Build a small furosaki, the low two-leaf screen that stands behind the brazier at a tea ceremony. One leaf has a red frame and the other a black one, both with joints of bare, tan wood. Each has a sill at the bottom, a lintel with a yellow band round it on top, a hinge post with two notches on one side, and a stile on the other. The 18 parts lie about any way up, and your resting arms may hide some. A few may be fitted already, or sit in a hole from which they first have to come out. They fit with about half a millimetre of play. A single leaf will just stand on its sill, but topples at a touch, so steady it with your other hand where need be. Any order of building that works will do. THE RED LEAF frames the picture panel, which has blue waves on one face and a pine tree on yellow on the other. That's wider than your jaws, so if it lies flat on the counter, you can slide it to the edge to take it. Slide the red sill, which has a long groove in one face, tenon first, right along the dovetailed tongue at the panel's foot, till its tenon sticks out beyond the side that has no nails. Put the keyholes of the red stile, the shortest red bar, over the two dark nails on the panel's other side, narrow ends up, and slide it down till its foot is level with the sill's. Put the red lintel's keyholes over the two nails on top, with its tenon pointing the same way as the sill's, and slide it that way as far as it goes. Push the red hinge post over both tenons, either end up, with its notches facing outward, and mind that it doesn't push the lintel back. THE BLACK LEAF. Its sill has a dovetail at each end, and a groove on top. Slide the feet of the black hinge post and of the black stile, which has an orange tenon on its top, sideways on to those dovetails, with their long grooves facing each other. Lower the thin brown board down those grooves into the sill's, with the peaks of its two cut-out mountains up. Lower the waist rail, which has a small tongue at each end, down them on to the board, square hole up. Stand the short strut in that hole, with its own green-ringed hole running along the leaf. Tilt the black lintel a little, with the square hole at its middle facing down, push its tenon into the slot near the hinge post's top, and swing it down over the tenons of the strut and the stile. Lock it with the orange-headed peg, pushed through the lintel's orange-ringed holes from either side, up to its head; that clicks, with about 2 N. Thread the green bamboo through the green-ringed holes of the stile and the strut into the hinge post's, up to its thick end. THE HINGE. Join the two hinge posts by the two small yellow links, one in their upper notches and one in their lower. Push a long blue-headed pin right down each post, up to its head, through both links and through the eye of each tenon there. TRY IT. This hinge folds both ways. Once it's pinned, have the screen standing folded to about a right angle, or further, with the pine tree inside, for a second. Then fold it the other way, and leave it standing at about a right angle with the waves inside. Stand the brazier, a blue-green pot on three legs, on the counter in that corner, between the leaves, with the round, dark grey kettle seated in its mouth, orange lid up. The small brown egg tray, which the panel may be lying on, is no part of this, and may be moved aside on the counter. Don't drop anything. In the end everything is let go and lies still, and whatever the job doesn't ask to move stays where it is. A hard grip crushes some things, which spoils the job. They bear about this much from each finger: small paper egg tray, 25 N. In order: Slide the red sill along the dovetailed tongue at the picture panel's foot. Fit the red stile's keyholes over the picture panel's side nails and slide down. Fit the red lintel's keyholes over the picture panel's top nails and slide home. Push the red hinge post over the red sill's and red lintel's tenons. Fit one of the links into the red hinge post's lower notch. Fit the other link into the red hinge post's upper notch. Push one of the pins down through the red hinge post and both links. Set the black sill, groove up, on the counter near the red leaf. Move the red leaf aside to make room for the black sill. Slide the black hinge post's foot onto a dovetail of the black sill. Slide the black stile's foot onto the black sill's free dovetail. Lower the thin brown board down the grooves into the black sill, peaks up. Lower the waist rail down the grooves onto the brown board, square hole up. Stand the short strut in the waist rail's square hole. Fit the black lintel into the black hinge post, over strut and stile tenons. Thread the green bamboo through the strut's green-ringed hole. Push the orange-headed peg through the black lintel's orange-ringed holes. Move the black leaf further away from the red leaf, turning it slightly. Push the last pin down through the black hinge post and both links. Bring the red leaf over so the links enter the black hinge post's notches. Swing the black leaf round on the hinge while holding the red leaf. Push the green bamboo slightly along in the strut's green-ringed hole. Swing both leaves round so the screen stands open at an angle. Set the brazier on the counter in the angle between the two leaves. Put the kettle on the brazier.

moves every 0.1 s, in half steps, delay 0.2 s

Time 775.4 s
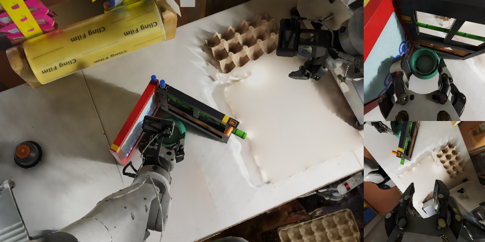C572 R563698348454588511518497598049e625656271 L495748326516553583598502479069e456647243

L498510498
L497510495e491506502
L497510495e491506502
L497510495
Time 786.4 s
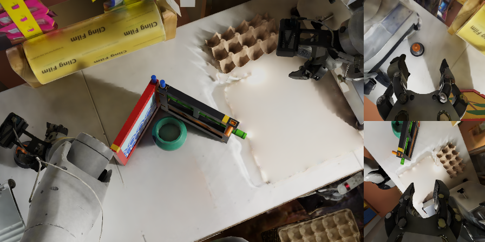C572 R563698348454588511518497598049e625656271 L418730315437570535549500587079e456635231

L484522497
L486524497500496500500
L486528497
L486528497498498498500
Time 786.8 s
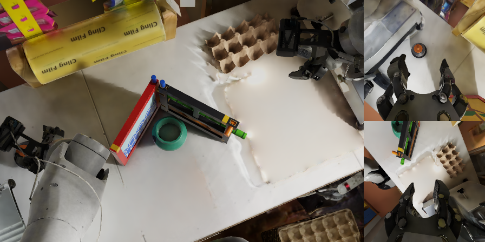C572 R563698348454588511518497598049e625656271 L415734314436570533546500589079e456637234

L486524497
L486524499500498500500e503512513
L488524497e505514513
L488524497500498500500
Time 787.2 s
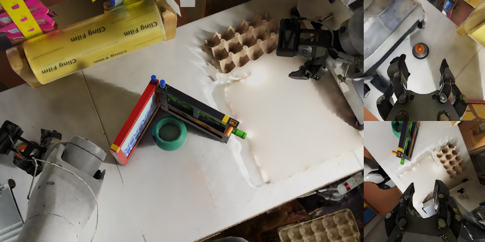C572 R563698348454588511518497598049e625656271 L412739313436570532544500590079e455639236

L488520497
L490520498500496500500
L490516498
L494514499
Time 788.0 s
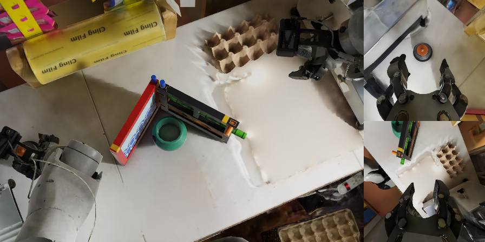C572 R563698348454588511518497598049e625656271 L409746312435570530542500591079e454643239

L494508501
L494508499500498500500
L494508501
L496510501
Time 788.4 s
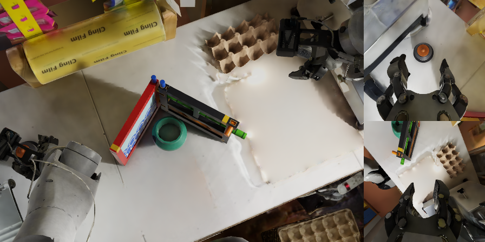C572 R563698348454588511518497598049e625656271 L408748312435570530542500591079e454644240

L496510499
L494508499
L494508499
L494510499500498498500
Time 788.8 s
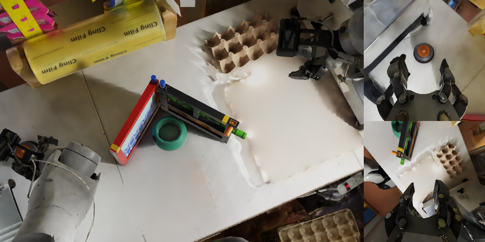C572 R563698348454588511518497598049e625656271 L407750312435570530542500591079e453645241

L496510501
L494508501
L496506499
hold
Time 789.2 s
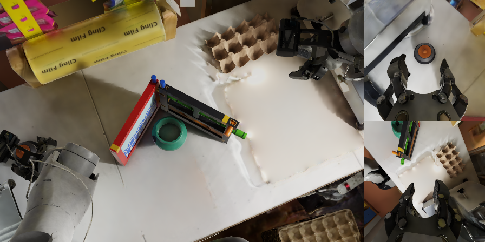C572 R563698348454588511518497598049e625656271 L406752312435570529541500591079e452646241

hold
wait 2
L495506503
L490510506
L488510508
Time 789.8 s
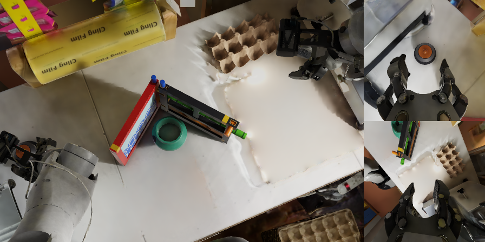C572 R563698348454588511518497598049e625656271 L406752312435571529541500591079e452647242

L490510506
L493510505
L493510505
L493508505
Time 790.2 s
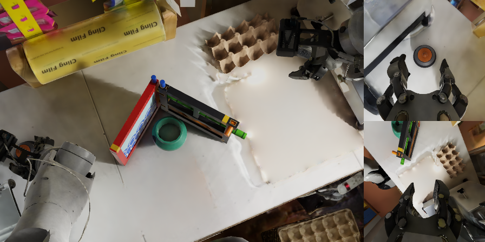C572 R563698348454588511518497598049e625656271 L404754313435570529541500591079e451649243

L493506505
L495506503
L495506503
L495508503
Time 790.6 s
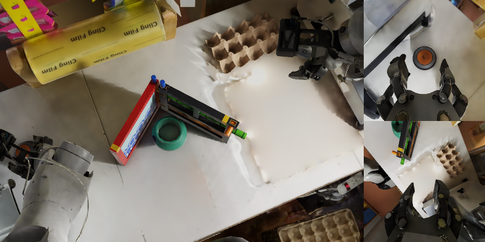C572 R563698348454588511518497598049e625656271 L402756314435570529541500591079e450650244

L495508503
L495508503
L495506503
L495506503
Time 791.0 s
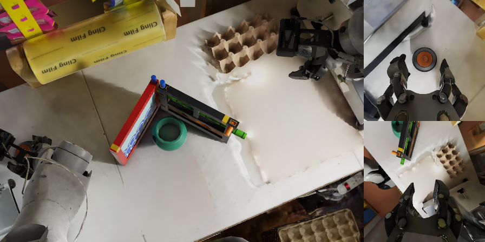C572 R563698348454588511518497598049e625656271 L401757314435570529541500591079e450652244

L495506503
L493508503
L495506503
L500502502500500502463
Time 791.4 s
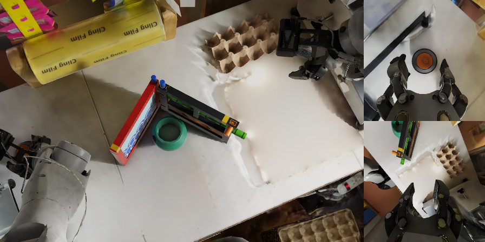C572 R563698348454588511518497598049e625656271 L400758315435570529541500591079e449653245

L502500500500500502463
L502500500500500500475
L502500500500500500485
L502500500500500500485
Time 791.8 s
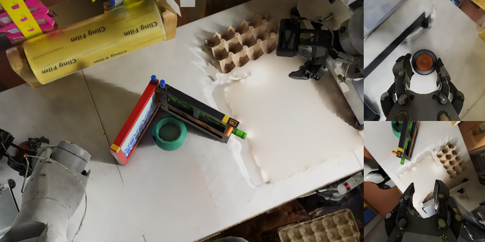C572 R563698348454588511518497598049e625656271 L399758315435570529541500591058e449653245

L500500500500500500485
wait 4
L504490499
L509478498
L510468500
L510466502
L510468500
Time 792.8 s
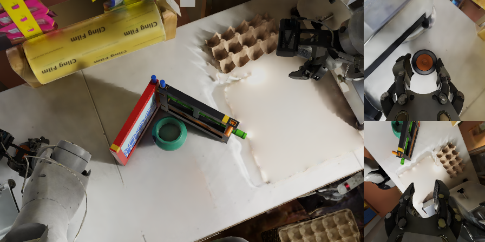C572 R563698348454588511518497598049e625656271 L400756314435570529541501591058e450652244

L510472500
L512474503
L514472503
L518470504
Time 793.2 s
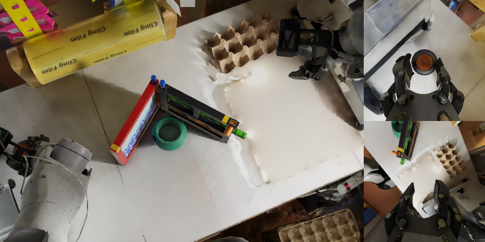C572 R563698348454588511518497598049e625656271 L402751314435570529541500591058e451648242

L518470504500504500490
L518470504
L514470503
L515470505
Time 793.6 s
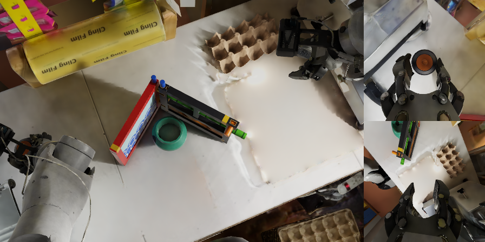C572 R563698348454588511518497598049e625656271 L405746314435570529541501591058e453645240

L514476503
L508484502
L504494501
hold
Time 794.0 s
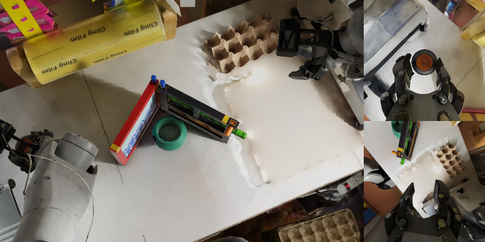C572 R563698348454588511518497598049e625656271 L407741315435570529542501591058e455642238

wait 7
L506488501500502500490
L514480503
L518474504
L518476502502502500490
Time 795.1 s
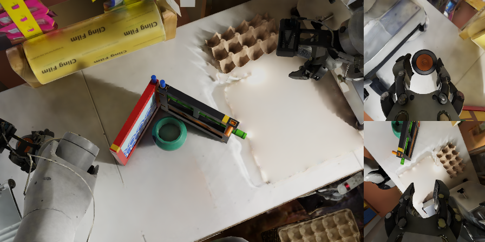C572 R563698348454588511518497598049e625656271 L408740315435570530543501591058e455641238

L516476501502504500490
L516476501
L518474502
L518476504500502500490
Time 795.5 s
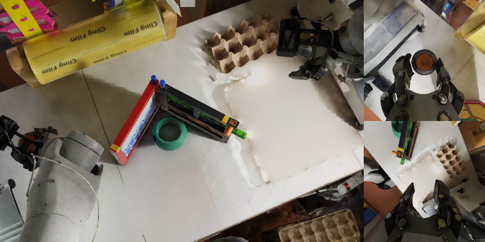C572 R563698348454588511518497598049e625656271 L412735315436570531544500590058e457638235

L514484503
L514484503500504500490
L516480501500506500490
L518476502500506500490
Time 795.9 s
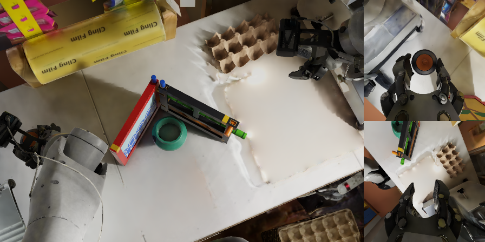C572 R563698348454588511518497598049e625656271 L414731316436570532545500589058e459636234

L520478502500506498490e519486486
L520478502500506498490e521486486
L516474501500506502490
L508482502
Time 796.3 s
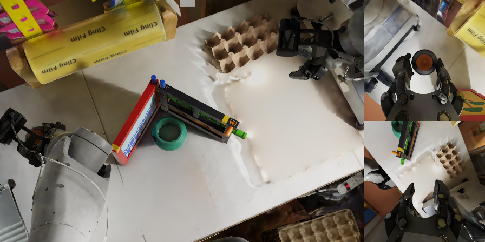C572 R563698348454588511518497598049e625656271 L419726316438570535549500587058e461633231

L516488503500508500490
L522488503500514500490
L526484504500516498490
L524484501500516498490
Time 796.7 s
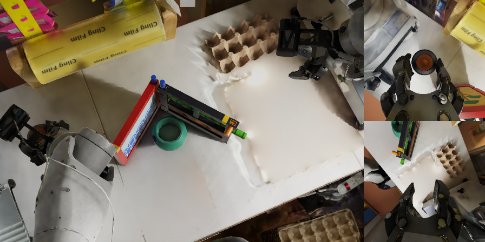C572 R563698348454588511518497598049e625656271 L422723317439570538554501584058e463631228

L518486502500512500490
L520486502500514500490
L524486503500518500490
L526486502500518498490
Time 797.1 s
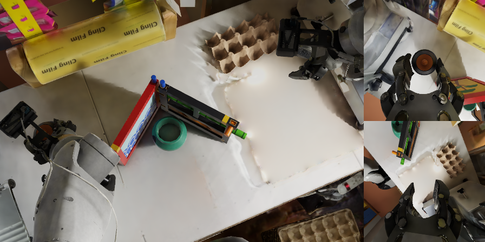C572 R563698348454588511518497598049e625656271 L427720317444570544562501578058e463629224

L526486502500518498490
L518490502500512500490
L518490502500514500490
L524488503500518498490
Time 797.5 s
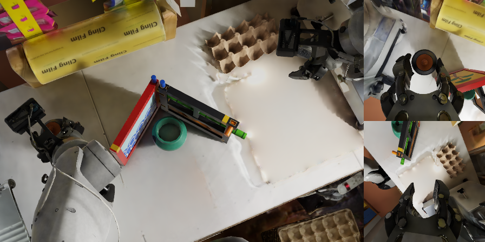C572 R563698348454588511518497598049e625656271 L432717318450570551572500570058e462626220

L524486503500518498490
L524486503500518500490
L516490501500512500490
L518490502500512498490
